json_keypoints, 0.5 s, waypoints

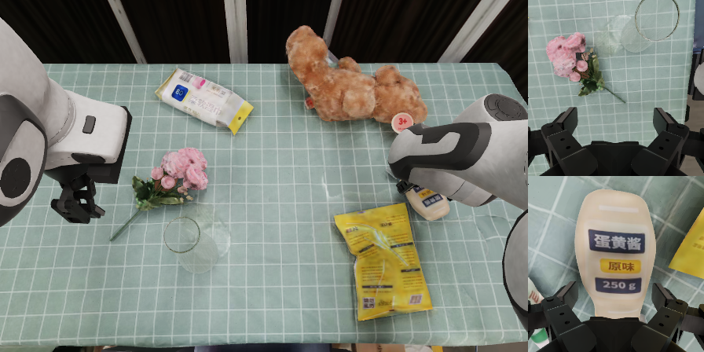R 485 -362 25, 0 1 -100, -52 85 1, 82. L 333 253 301, -1 1 -100, -100 -2 1, 85. Camera 163 0 814, 37 1 -93, 7 -100 2
{"right": {"points": [485.1, -362.4, 144.9, 511.6, -405.0, 24.6, 458.4, -318.4, 25.2]}, "left": {"points": [334.6, 251.4, 420.8, 280.7, 252.0, 301.5, 385.5, 253.8, 300.2]}}

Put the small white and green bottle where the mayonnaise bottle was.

{"right": {"points": [509.7, -382.3, 224.7, 540.9, -417.7, 104.7, 477.5, -347.0, 104.8]}}
